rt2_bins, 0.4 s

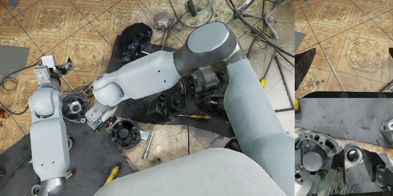R 361 114 148, -9 22 -97, 83 56 5, 27. L 671 226 219, 81 -10 -57, -13 -99 -1, 101. Camera 100 13 1183, 29 -9 -95, -31 -95 0

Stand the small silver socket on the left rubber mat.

0 114 159 84 129 129 68 255 128 128 128 128 128 128 0
